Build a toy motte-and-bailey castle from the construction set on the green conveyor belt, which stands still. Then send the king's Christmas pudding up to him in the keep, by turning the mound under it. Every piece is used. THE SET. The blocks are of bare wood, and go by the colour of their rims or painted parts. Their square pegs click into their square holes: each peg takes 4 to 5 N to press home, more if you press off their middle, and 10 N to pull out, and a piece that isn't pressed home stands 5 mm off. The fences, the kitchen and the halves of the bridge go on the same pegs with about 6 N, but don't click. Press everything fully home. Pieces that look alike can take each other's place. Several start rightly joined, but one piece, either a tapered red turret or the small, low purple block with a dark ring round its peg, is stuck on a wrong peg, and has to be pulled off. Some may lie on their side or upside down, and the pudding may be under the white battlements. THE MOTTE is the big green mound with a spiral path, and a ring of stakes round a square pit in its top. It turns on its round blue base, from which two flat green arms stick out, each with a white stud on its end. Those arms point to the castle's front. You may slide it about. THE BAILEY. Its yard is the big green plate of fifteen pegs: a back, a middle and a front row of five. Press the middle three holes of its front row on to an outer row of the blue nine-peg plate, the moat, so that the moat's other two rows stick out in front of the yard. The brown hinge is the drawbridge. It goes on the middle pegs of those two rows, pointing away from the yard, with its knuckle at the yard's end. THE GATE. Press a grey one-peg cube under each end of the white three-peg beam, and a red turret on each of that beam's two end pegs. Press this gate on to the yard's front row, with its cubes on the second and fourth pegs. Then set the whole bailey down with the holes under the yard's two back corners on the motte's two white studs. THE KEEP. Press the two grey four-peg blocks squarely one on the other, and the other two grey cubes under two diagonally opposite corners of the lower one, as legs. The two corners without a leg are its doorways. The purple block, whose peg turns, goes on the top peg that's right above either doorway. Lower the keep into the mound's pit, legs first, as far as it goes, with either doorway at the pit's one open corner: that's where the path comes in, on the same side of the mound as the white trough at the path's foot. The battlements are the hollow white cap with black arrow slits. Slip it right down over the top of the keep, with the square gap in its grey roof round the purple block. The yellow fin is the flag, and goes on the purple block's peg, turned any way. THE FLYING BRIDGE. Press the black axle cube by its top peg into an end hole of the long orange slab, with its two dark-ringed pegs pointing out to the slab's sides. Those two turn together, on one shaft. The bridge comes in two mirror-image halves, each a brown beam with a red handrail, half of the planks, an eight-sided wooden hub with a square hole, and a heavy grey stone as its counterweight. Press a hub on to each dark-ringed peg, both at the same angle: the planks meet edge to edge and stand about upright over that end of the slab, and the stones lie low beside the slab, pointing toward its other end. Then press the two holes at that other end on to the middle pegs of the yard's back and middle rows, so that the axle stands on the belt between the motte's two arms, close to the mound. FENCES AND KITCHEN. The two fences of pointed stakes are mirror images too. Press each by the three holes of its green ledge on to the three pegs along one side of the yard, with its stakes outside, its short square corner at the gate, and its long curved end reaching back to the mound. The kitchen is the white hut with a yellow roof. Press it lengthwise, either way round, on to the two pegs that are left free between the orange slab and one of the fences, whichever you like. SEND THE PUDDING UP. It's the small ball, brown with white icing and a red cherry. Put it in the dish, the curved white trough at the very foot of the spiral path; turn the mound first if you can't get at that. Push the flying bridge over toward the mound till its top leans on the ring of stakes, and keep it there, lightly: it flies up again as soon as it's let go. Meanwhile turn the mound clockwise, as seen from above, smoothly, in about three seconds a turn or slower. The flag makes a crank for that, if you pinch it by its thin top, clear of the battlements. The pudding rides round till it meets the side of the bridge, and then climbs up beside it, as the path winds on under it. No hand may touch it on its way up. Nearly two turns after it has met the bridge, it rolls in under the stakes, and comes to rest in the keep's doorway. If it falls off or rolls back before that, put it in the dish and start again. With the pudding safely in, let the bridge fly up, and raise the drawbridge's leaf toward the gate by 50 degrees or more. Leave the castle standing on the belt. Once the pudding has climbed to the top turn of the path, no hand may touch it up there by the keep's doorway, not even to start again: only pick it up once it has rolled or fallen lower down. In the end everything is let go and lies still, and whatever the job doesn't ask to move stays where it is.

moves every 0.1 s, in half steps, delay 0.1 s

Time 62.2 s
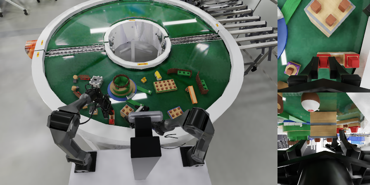C555 R487711362426535557439501421085 L456721361529596503508501400019

L498504500
L498504500
L498504500
L498504500
L498504500
L498504500
L498504500
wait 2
L500502500500500500523
L502500500500500500523
L500496498500500500517
L500492500
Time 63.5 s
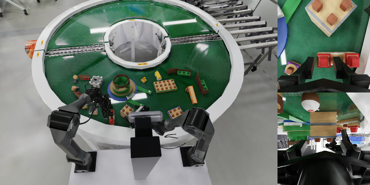C555 R487711362426535557439501421085 L456721361529596503509501400040

L498476498
L496460498
L496462500
L496470502
L498482502
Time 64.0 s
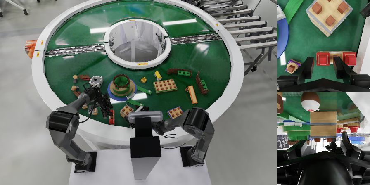C555 R487711362426535557439501421085 L456718361530596503509500400041

L498484502
L498484502
L498484502
L498484504
L498486504
L500488502
L500490502
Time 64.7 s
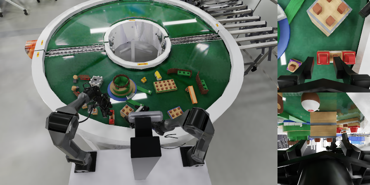C555 R487711362426535557439501421085 L455717361529596503509500400041

L500490502
L500492502
L500492502
L500492502
L500492502
L500492502
L500492502
L500494500
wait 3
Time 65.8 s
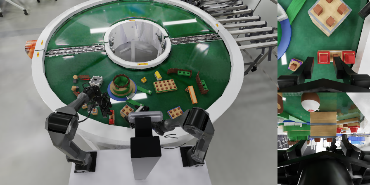C555 R487711362426535557439501421085 L455716361529596503509501400041

hold
R502474504496498492469 L498474504504510502500
R505448510493498484469 L496446506508518504500
R511458517486498471483 L494450508514530507500
R517480519482498463500 L490468507516538509500
R527504514478496459500 L489486509518544509500
